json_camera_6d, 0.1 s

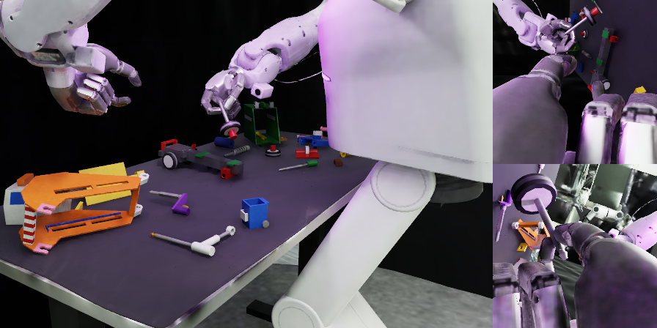R -56 -128 1046, 9 61 -78, 84 -47 -27, 5, tips -34 -88 193, -32 -99 192, -18 -75 99, 1 -78 91, 19 -87 80. L -211 -133 836, 78 21 59, -56 66 51, 31, tips -44 76 197, -43 116 198, -17 75 101, 3 76 93, 21 82 84. Camera 338, 0 -97 -26
{"right": {"position": [-0.056, -0.128, 1.046], "rotation": [0.528, 0.636, 0.563, 0.844, -0.467, -0.265], "gripper": 0.005, "thumb": [-0.034, -0.088, 0.193], "index": [-0.032, -0.099, 0.192], "middle": [-0.018, -0.075, 0.099], "ring": [0.001, -0.078, 0.091], "little": [0.019, -0.087, 0.080]}, "left": {"position": [-0.211, -0.133, 0.836], "rotation": [0.279, 0.725, -0.630, -0.558, 0.656, 0.508], "gripper": 0.031, "thumb": [-0.044, 0.076, 0.197], "index": [-0.043, 0.116, 0.198], "middle": [-0.017, 0.075, 0.101], "ring": [0.003, 0.076, 0.093], "little": [0.021, 0.082, 0.084]}}

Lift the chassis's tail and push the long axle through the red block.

{"right": {"position": [-0.055, -0.140, 1.053], "rotation": [0.507, 0.644, 0.573, 0.856, -0.454, -0.247], "gripper": 0.000, "thumb": [-0.034, -0.088, 0.193], "index": [-0.032, -0.099, 0.192], "middle": [-0.018, -0.075, 0.099], "ring": [0.001, -0.078, 0.091], "little": [0.019, -0.087, 0.080]}, "left": {"position": [-0.204, -0.132, 0.844], "rotation": [0.308, 0.730, -0.610, -0.528, 0.665, 0.528], "gripper": 0.032, "thumb": [-0.044, 0.076, 0.197], "index": [-0.043, 0.116, 0.198], "middle": [-0.017, 0.075, 0.101], "ring": [0.003, 0.076, 0.093], "little": [0.021, 0.082, 0.084]}}
